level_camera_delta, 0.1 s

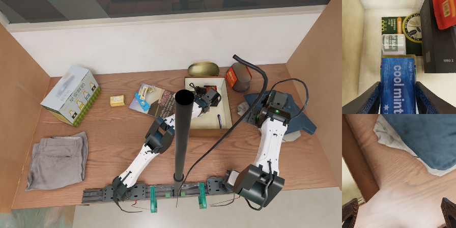R 387 790 378, 18 91 36, 90 0 -44, 92. L 141 938 559, 0 82 58, 100 1 -2, 40. Camera 1007, -1 88 47, 100 2 0

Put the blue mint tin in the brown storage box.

R500500500500500500501 L501503501502500500496
